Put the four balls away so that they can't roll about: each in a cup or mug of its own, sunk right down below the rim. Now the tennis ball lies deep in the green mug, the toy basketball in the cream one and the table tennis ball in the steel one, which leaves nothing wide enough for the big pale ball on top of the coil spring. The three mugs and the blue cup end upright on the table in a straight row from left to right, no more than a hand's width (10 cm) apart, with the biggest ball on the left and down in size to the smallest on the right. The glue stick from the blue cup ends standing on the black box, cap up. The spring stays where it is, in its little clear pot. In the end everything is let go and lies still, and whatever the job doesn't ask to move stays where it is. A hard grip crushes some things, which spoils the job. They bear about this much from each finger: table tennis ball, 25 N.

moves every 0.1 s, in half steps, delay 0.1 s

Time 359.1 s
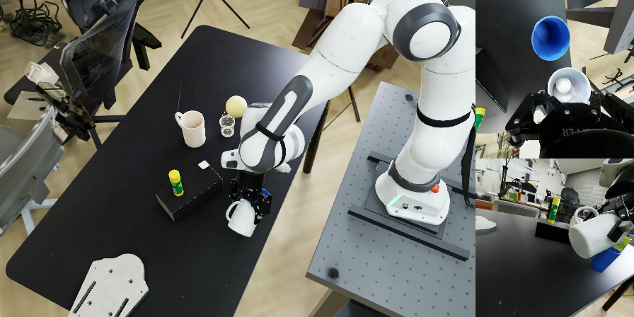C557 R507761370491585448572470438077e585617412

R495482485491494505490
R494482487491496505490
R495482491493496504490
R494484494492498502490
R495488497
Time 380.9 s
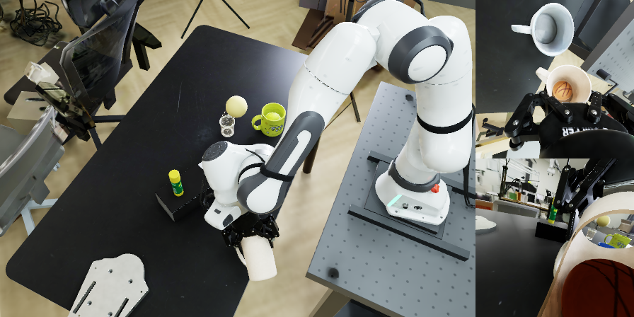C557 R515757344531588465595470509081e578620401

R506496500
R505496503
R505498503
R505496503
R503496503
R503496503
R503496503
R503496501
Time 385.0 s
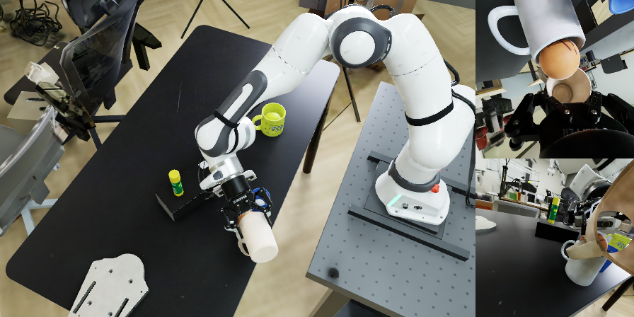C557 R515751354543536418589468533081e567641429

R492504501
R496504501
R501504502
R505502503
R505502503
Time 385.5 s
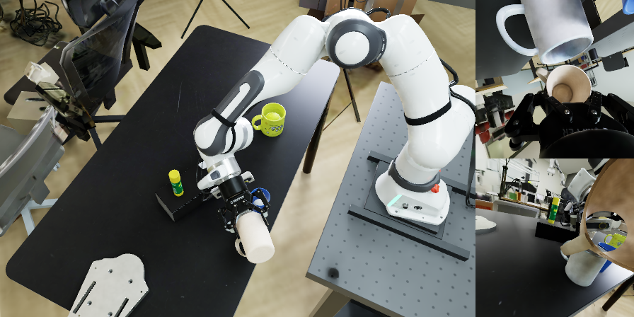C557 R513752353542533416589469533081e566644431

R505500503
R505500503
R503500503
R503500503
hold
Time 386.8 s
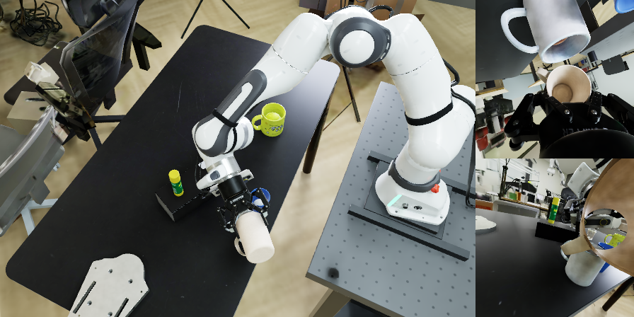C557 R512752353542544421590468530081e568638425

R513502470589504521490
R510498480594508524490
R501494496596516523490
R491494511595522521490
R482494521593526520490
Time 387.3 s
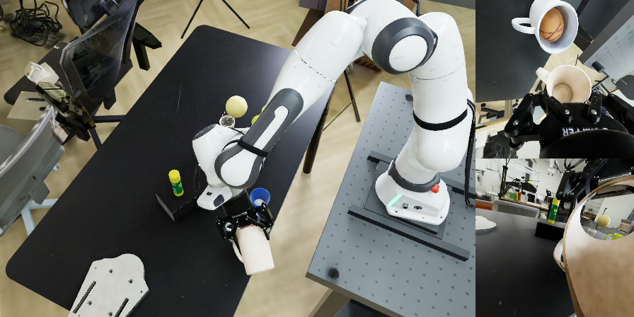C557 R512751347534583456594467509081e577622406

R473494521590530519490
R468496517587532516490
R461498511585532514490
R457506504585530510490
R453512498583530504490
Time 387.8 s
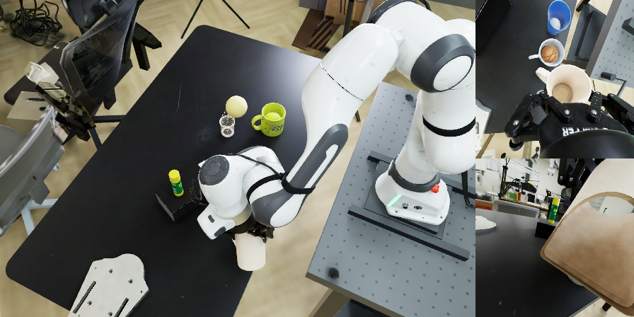C557 R509749351523597502595478480081e582618391

R449536491582530501490
R446562488581530497490
R447588486570528494490
R448608483559524493490
R457610485540518493490
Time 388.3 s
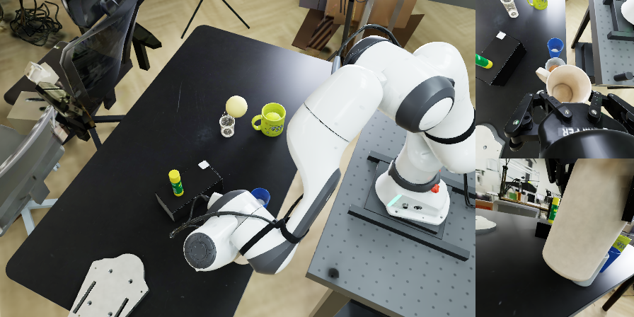C557 R505751352527585546590495458081e572629377

R466602486526512496490
R475584487514506498490
R482564489508504498490
R487546487
R492536488
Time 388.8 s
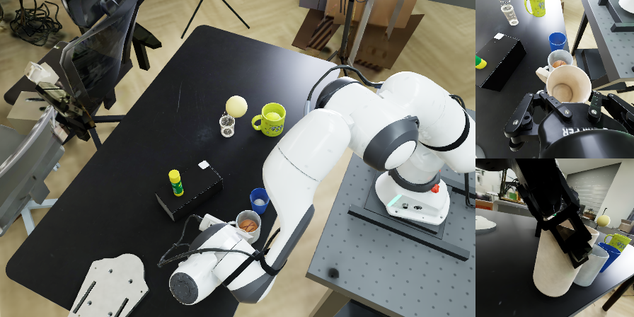C557 R500765352532577556588499452081e562646369

R496530487
R498528488
R501526489
R501524489
R501524489
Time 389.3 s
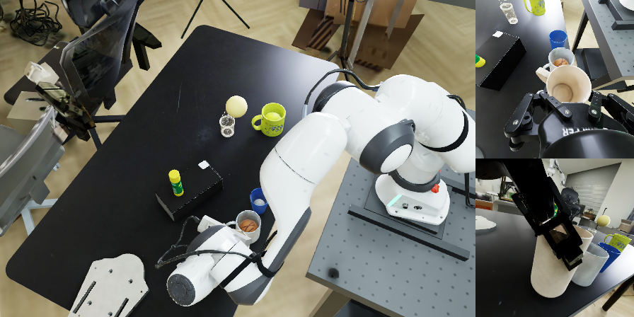C557 R500766351532577556587499452081e561648369

R501524489
R501522491
R500516494
R499508498
hold
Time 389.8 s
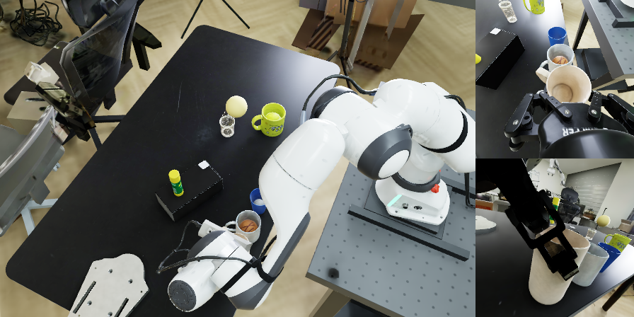C557 R500769350532576557588499452081e561650367

hold
hold
hold
hold
R500502500498500501514
R500502500498500501507
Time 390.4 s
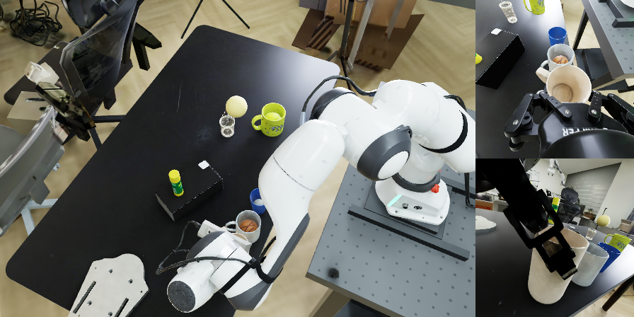C557 R500769350532576557587499452081e561650367

R500502500498500501507
hold
hold
hold
hold
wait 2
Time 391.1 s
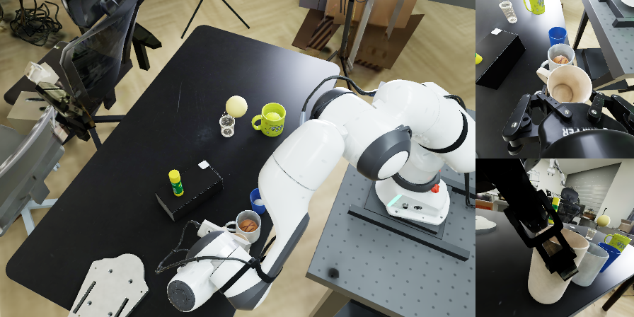C557 R499769350532576557587499451088e561650367

hold
R504500499
R504498499
R503494497
R499484490
R494476483
R488452475
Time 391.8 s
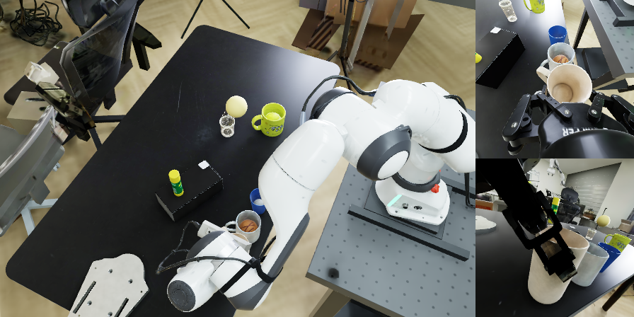C557 R499769350532576556588499452088e561650367

R481432466
R485400480500502500500
R494380494498502501500
R514374536495504504500
R534374573491504505500
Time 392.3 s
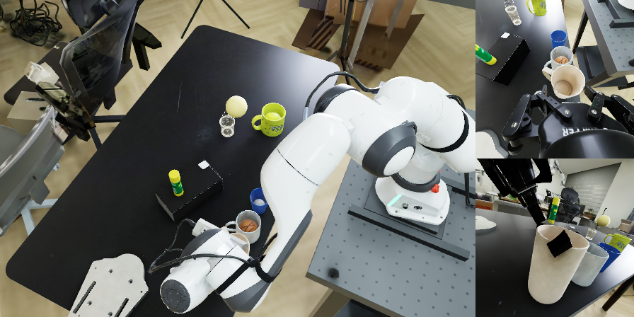C557 R495757346528579555587502451088e564644370

R559404622485506507500
R574434650480506509500
R590468673477508512500
R601488682475508514500
R606498682476508516500
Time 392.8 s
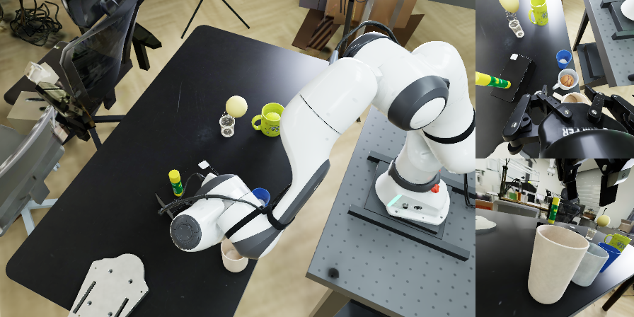C557 R499746368526585547585504447088e574626382

R605500680476506516500
R601500675474506517460
R596498673474508517460
R591496668475508519460
R586496666475508519460
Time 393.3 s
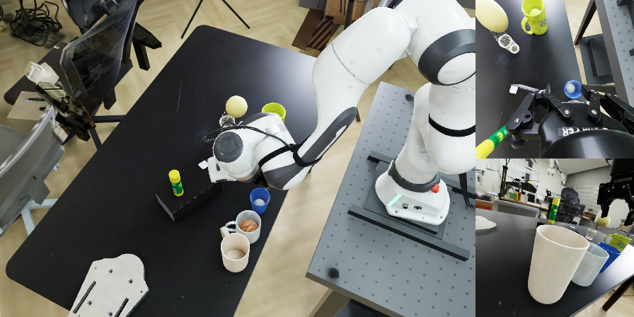C557 R514750404519593533581504441070e592612396

R582496662473508519466
R578498662473508519476
R572498664475506519486
R569500665475506519500
R563498662476506518500
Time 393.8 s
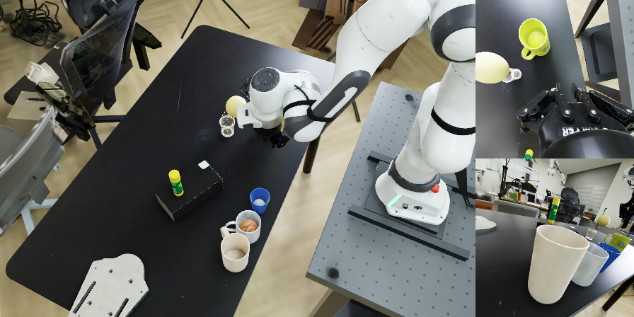C557 R529752437510598516576503435031e604607405

R558498660476506516500
R548496640480504515500
R535496621483504512500
R515496584489500510500
R497498556494498506500
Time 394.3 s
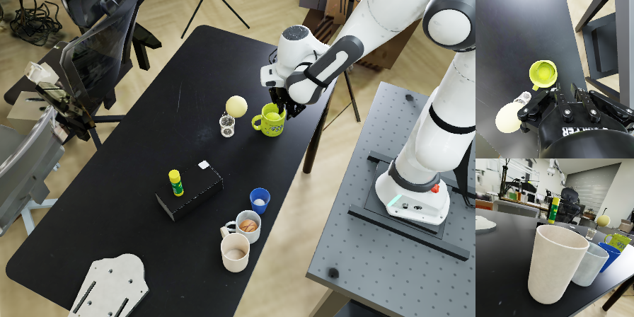C557 R542752466501600502571501430031e608607411

R487500530495498504500
R484500516
R483500512
R485498511
R485498511
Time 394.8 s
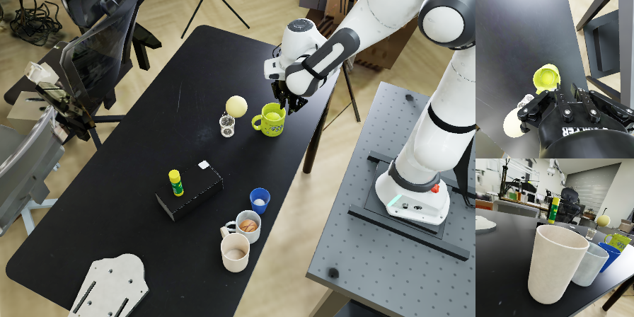C557 R543752468500600501571500430031e607607413

R485496511
R487498511
R492500507
hold
hold
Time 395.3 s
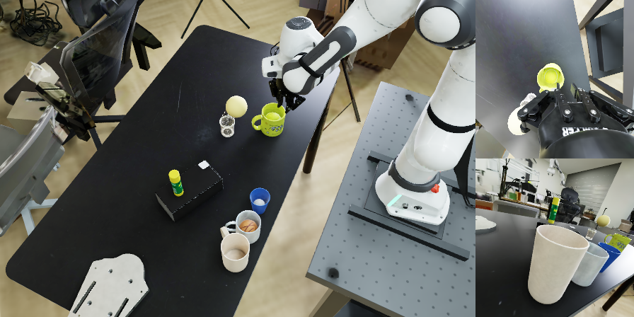C557 R540752470499600501572501430031e606607414

R505498496
R505496496
R503496497
R501496497
R501496497
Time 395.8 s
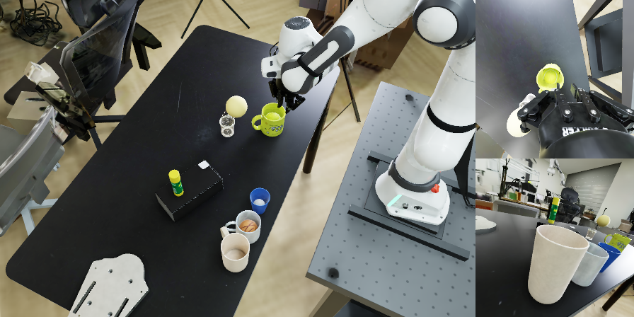C557 R541753470500600500572500430031e605608414

R501496497
R501496497
R501496497
R501500497
R501504497
R501516497
R501530497
R501546497
R499560498
R496566501
R494566502
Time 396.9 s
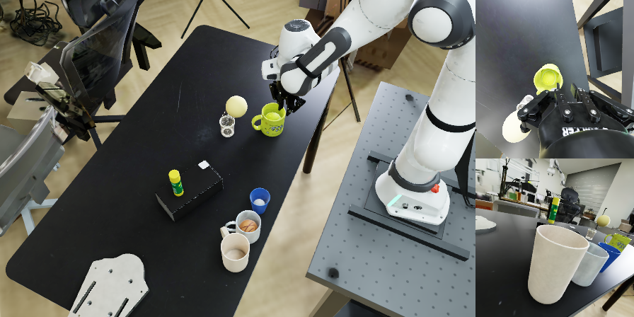C557 R542756469500600498572498430031e603609415

R492560502
R491552505
R492544507
R490538508
R490532509
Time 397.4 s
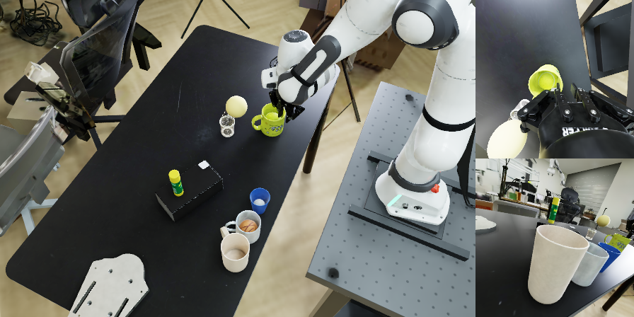C557 R542764468501600498572498430031e597612418

R490526509
R491520511
R491516511
R491514511
R490514509
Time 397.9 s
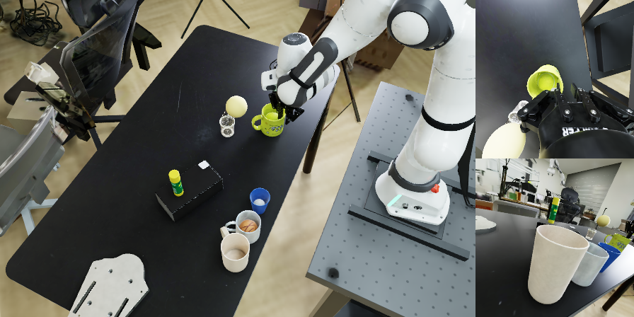C557 R542766468501600498572498431031e595613419

R490514509
R494514506
R497512505
R499506503
hold
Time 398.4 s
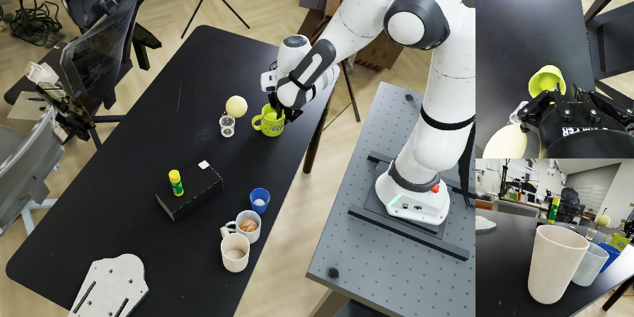C557 R541768469500600500572500430031e594613420

hold
R498496501
hold
hold
hold
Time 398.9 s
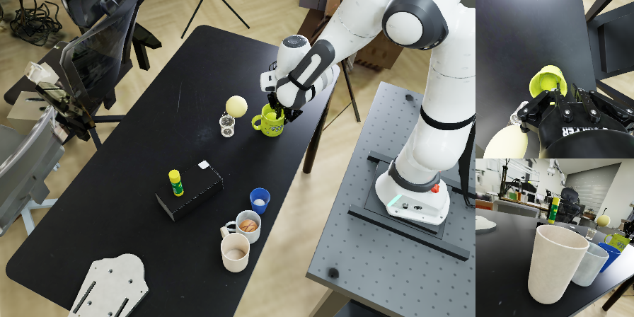C557 R540768470499600500572500430031e594614420

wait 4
R501498497499498498470
R501498497499498498470
R501498497499500498473
R501498497499500498483
R501498497499500498493
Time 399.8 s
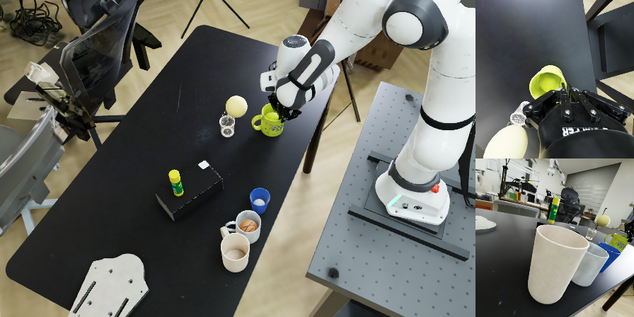C557 R540768470499600500572501431006e594614420

R503500497499500498495
R503500497499500498495
R503500497499500498495
R503500497
R503500497
R503500497
R503500497
R503498497
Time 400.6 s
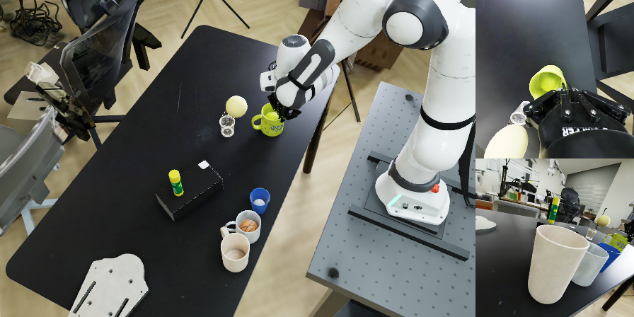C557 R540767470500600500572500431006e594614420

R503496497
R506488494500494500495
R508478491500490500495
R514470485501474502495
R518460479501460504495
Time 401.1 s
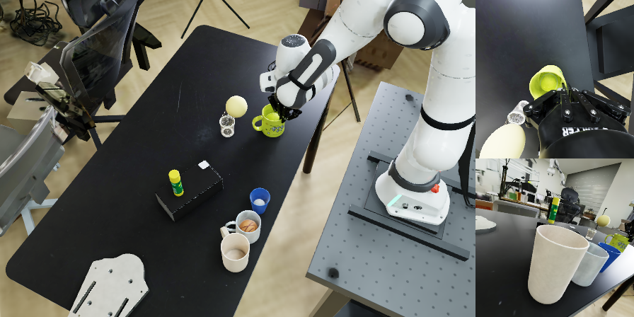C557 R541767469502600499574498433006e595613419

R519458475502444506495
R520458472502434508495
R519464475502426508495
R518470479502424508495
R517480482502426508495
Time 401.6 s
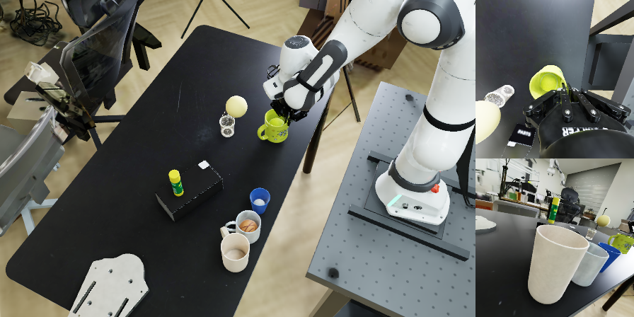C557 R546764462503600498595496468006e600610417

R513486483501428508495
R508496487501438510495
R503504491503448510495
R497508497506464511495
R493512504506476511495
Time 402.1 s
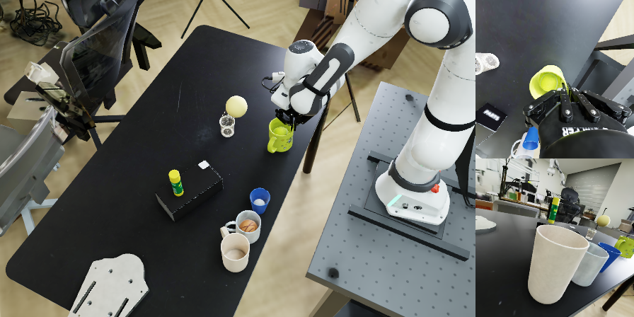C557 R549766457504600496600496504006e602609416

R489510510506484511495
R488510514506490511495
R485508518506494511495
R487508517506496511495
R486508515505498509495
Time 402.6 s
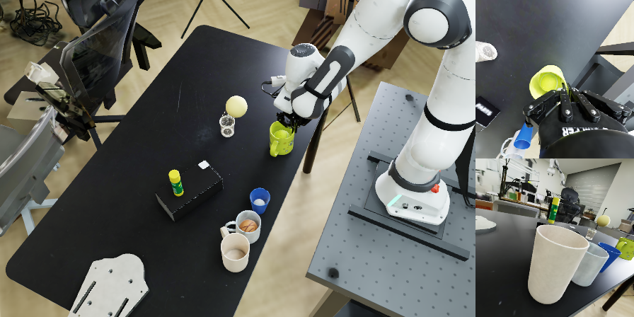C557 R550767457504600497600497509006e601610416

R488508514505498509495
R488508514505498509495
R488508514505498509495
R489506512504498507495
R492504509504500505495
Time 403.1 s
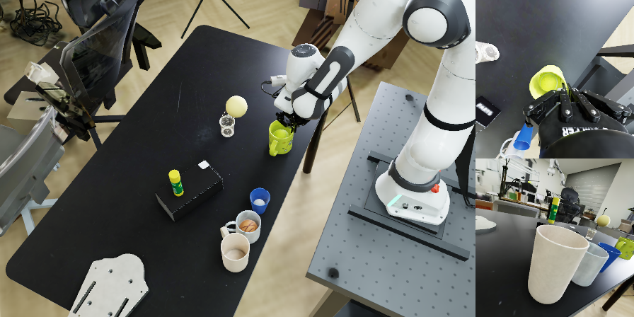C557 R549767458502600498599498510006e601610417

R493504504
R496502501
hold
hold
hold
